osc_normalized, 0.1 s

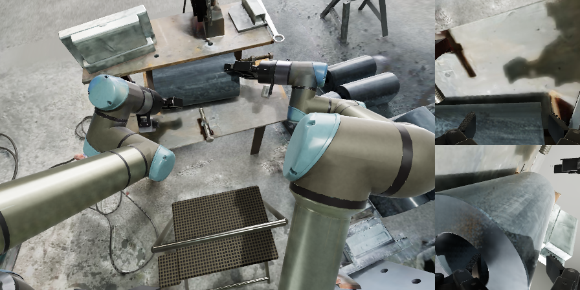R 810 -8 131, 23 95 -19, -48 28 83, 80. L 653 195 107, 51 -11 -85, -4 99 -16, 87. Camera 206 -56 730, 44 9 -89, 9 -99 -5

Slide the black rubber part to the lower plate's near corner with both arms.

[-0.002, -0.004, 0.001, 0.000, 0.000, 0.000, -0.83, 0.003, 0.009, -0.011, 0.000, 0.000, 0.000, -1.00]
